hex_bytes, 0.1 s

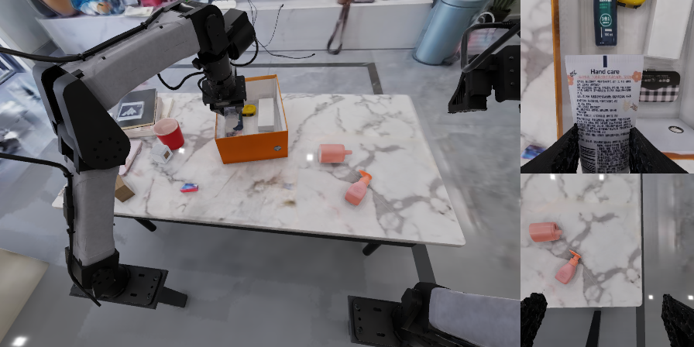R 326 245 277, 8 89 45, 99 -1 -16, 94. L -114 391 488, -3 96 28, 100 1 8, 37. Camera 552, -7 81 58, 100 8 0

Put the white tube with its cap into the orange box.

8008008008008008000007E28168A48377AB811FFF
